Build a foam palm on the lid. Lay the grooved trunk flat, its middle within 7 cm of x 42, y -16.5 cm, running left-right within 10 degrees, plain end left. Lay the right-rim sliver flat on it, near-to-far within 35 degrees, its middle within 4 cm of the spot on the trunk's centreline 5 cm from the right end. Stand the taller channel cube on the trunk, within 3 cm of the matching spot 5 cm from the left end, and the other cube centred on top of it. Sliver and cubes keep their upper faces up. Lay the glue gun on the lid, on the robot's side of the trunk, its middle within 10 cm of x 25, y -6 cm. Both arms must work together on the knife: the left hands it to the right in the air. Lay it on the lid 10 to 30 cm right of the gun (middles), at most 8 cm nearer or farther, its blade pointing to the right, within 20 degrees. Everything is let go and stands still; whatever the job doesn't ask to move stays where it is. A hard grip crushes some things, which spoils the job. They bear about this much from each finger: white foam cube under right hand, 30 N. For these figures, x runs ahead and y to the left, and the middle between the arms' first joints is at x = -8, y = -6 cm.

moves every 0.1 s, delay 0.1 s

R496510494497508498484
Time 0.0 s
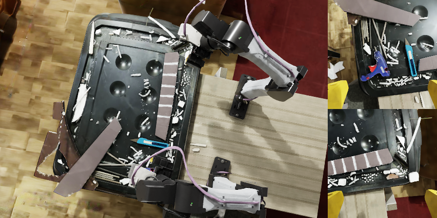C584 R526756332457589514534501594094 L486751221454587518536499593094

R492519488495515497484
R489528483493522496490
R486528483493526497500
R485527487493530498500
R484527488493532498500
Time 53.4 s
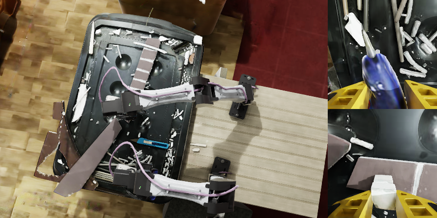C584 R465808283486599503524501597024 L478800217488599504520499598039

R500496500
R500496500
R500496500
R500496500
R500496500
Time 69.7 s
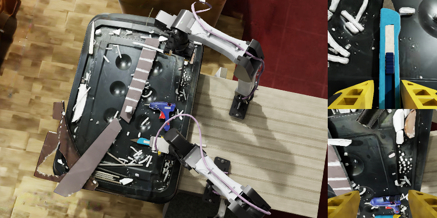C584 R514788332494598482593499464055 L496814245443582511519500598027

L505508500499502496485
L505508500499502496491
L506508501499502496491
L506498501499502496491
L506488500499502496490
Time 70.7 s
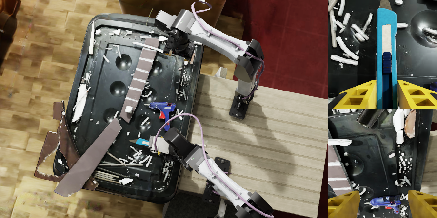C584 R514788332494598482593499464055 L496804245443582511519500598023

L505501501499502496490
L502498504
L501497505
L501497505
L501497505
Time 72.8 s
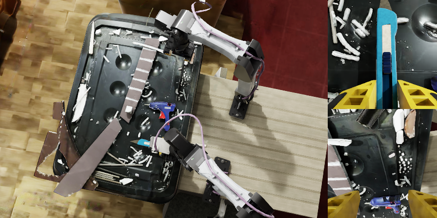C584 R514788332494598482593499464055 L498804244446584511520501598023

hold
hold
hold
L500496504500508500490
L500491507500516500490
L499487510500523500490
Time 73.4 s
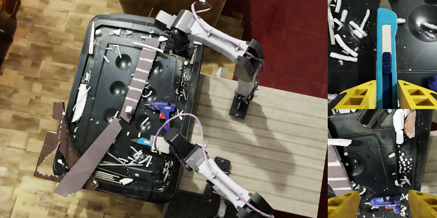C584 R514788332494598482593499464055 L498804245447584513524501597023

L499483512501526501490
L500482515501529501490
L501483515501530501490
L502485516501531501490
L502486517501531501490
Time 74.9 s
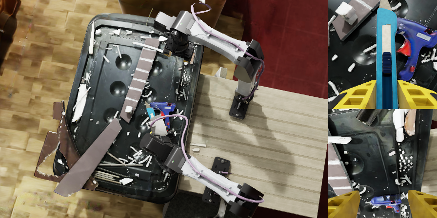C584 R513787330494598482593499464055 L494793260482585550595501532023

R490490460 L507497513503523498490
R490492461500503499500 L508498512503522498490
R489492461500504499500 L508499513503522498490
R489492462500503500500 L507499513502520498490
R488491463500503500500 L507499513502520497490
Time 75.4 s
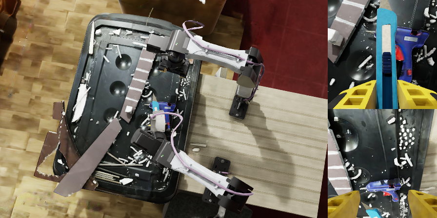C584 R508785313495598482594498466055 L493792265496585553600501506023

R487490468500504501500 L509499512502520497490
R487491471500504501500 L509499512503519497490
R490494477500503501500 L510499509503516496490
R491498481 L511499509503514496490
R491499484 L511499508502512496490
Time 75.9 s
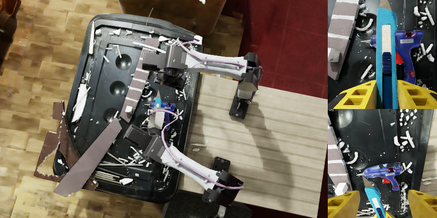C584 R505782302495598482594499465055 L492792268506585552599501486023

R490499485 L511499508502511496490
R490500487 L511500508502510496490
R490501488 L510500508502510495490
R490502489 L510500508502509495490
R489502488 L510500508503509495490
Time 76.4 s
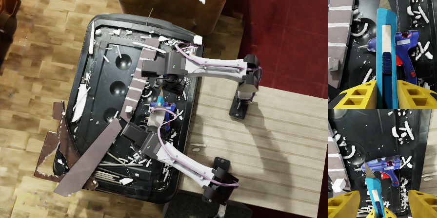C584 R504781297495598482593499464055 L492791270511585551597502475023

R488503489 L512500507503508495490
R489503492 L512500506502506495490
R489504495 L511500506502504495490
R490503497 L510499505502503495490
R490503497 L509500505502502495490
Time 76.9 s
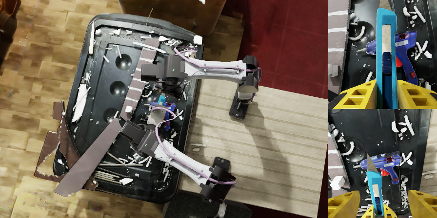C584 R504781295494598482593499463055 L492791271514585550595502470023

R491503497 L509500504502502495490
R491503497 L509501504502502495490
R491503497 L509501504502502495490
R491503497 L509500504502502495490
R491503497 L509500504502502495490
R491503497 L509500505502501495490
R492503497 L508500505502501495490
R495502498 L508500505502501495490
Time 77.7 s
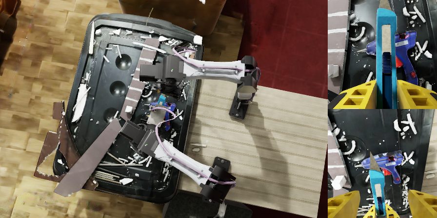C584 R502782294494598482593499463055 L492791271514585551595502469023

R498500499 L509501504502501494490
L509501504502501494490
L509501504502501494490
L509500504502501495490
L509500504502501495490
L508500504502501495490
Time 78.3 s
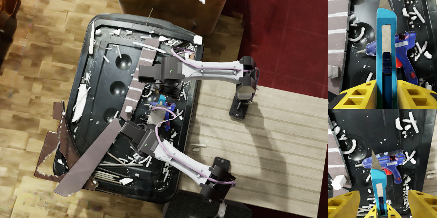C584 R501782294494598482593499463055 L492791271515585551595502469023

L507500504502501496490
L507501503502501496490
L506500503502501496490
L506501503501501496490
L506501503501501496490
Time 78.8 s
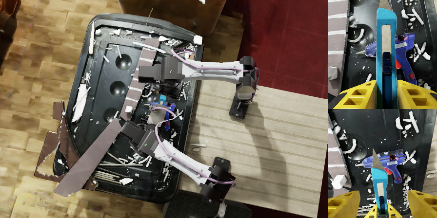C584 R501782294494598482593499463055 L493791271516584551595501469023

L506500503501501497490
L506500503501501497490
L506499503501501497490
L505499503501501497490
R496509497 L505499503501501497490
R494516494 L505500503501501497490
R493521492 L506501502501501497490
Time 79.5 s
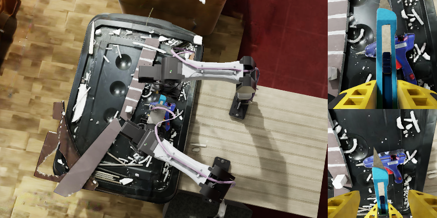C584 R500782293493598482593500463055 L493791272516584551595501469023

R496524493 L506501502501501497490
R497522496 L506501502501501497490
R498520498 L506501502501501497490
R499518498 L506501502501501497490
R500516498 L506501502501501497490
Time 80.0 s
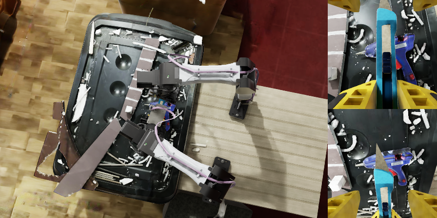C584 R498788291492598482593501464055 L493791272517584551595501468023

R502517498 L505501501
R502517499500500497500 L503501501
R503517499500500497500 L502502500
R502514500 L502502500
R503512500 L502501500
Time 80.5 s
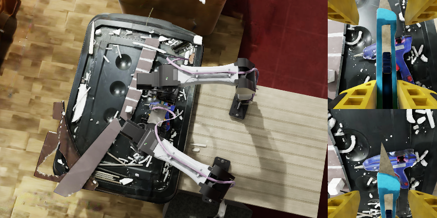C584 R498791290492598482593501464055 L494791272518583552595499468023

R503509500500500497491 L502501500
R504509500500500497491
R505509500500500497482
R505509500500500497482
R505509500500500496482
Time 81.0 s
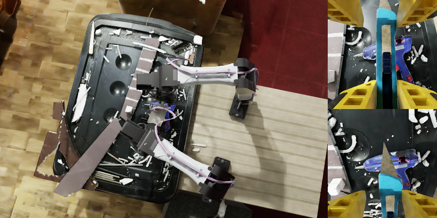C584 R498791290492598482593501464037 L494791272518583552595499468023

R505509500500500497482 L502501500
R504508500500500497482
R504508500500500497486
R504508500500500497490
R504508500500500497494
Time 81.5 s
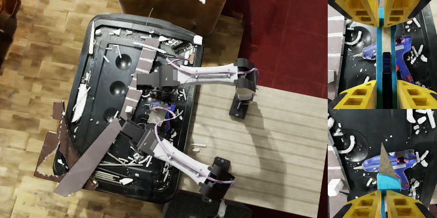C584 R498791290492598482593501464003 L494791272519583552595499468023

R504508500
R504508500
R504508500
R504508500
R504508500500500497500
R504508500
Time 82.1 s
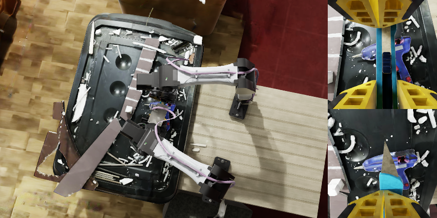C584 R498792290492598482593501464000 L494791272519583552595498468023

R503507500
R502506501 L498498500
R502505501 L498498501
R502505501 L498498501
R502504501 L498498501
R502504501 L498498501
R502504501 L498498501
R502504501 L499498500
R502504501 L499498500
R502504501 L499498500
R502504501 L499498501
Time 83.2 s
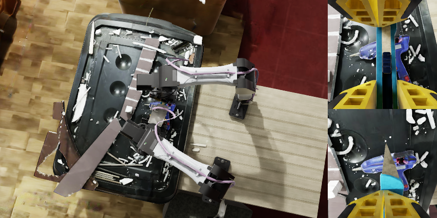C584 R498792290493598482593500464000 L495792272520584551595497468023

R502503501 L499497501
R502502501 L499497502
R501502501 L499497502
R501501500 L498497502
L498497502
L499496503
L499496503
L499496503
L499496503
L499496503
L499496503
R501500501500500499540 L499496503
R501500501500500499540 L498496502
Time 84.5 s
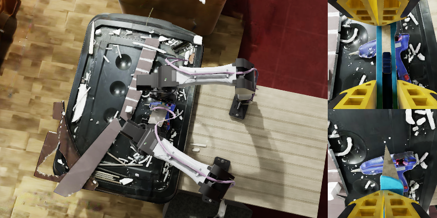C584 R498793290494598482593499464007 L495792271520584550595497468023

R501500500500500500538 L498496503
R501498500500500500513 L498496503
R501498500500500500507 L497496503
R500496500 L498498500
R500494500 L498500497
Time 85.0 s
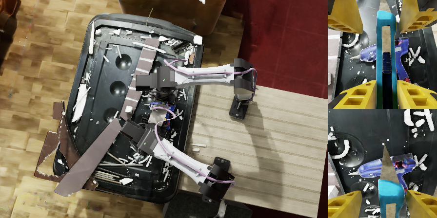C584 R499795290496598482593497464051 L495791273521582553594498467023

R500493500 L498501496
R502496500 L498501496497499501490
R504498500 L498501495497498501490
R505500500 L498501495497498501490
R501496500500500505500 L498501495497499501490
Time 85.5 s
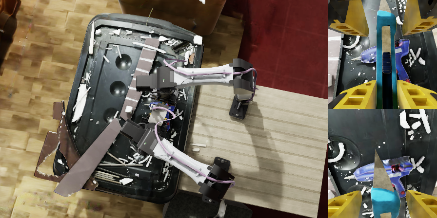C584 R501797290499598482593494464051 L495791273521582554594498467023

R497493500500500507500 L499502495497499501490
R495492500500501508500 L499502495497499501490
R494490500500501508500 L499502495497498501490
R494488500500501507500 L499502495497498501490
R493486500500500507500 L499502495497499501490
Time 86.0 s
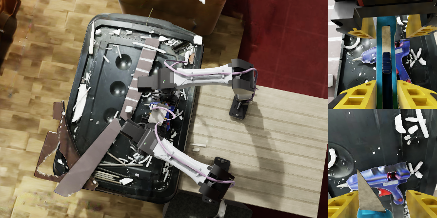C584 R502801290501598482593493463051 L495791273520582554594499467023

R494486500500500507500 L500502494496499500490
R494486500500500507500 L500502494496498500490
R494486500500500507491 L500502494496498500490
R495486500500500507491 L500502494496499500490
R495486500500500507482 L500502494496499500490
R495487500500500506482 L500502494496498500490
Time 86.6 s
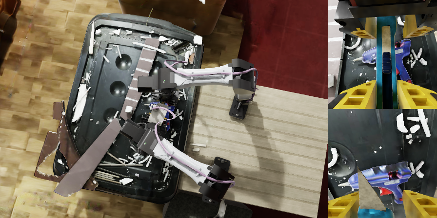C584 R502800290499598482593494463040 L494791274520582554594499467023

R496490500500500505482 L500502494496498500490
R497491499500500504482 L499502494496498501490
R499491498499500503484 L498502494496498501490
R499491499499500503484 L498502494496498501490
R499491499499500503491 L498502494496498501490
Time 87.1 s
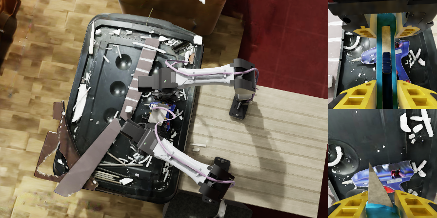C584 R501799290497599483593496463024 L495791273521581554594498466023

R499491499499500503491 L498502494496498501490
R499491498499500503491 L498502494496498501490
R499491499499500503490 L498502494496498501490
R498491499499500503490 L498502494496498501490
R499491498499500503490 L498502495497498501490
R499491499499500503490 L498502495497499501490
R499491499500500503490 L498502496497499501490
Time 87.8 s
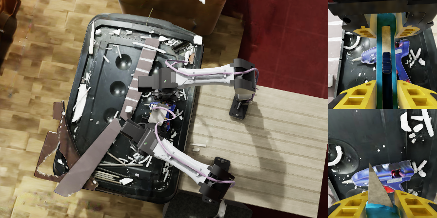C584 R501799290497598483593497464024 L495791273521582554594498467023

R499491499 L498503496497499501490
R499491499 L498503497497499501490
R499491499 L498503497
R499491499 L498503497
R500491499 L498503496497499501490
R500491499 L498503496
R500492499 L498503497
R499494499 L499504497
R500495499 L499505497
R499495499 L498505497
R499495499 L498505497
R500495499 L498506497
R500495499 L499506497
R500495499 L499506497
R500495499 L499506497
R500495499 L499506496
R499496499 L499506496
